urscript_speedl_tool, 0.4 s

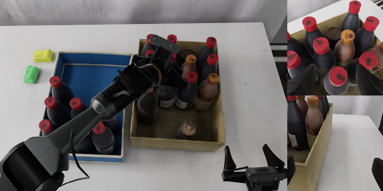R 290 699 190, -4 26 97, 100 -2 5, 100. L 79 619 410, 42 67 62, 83 -1 -55, 54. Camera 865, 1 89 46, 100 -1 0

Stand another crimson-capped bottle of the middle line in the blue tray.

speedl(in_tool([0.000, 0.000, 0.000, 0.00, 0.00, 0.00]), a=5) # right
rq_move(0) # right
speedl(in_tool([0.002, 0.002, 0.001, 0.00, -0.01, 0.01]), a=5) # left
rq_move(117) # left
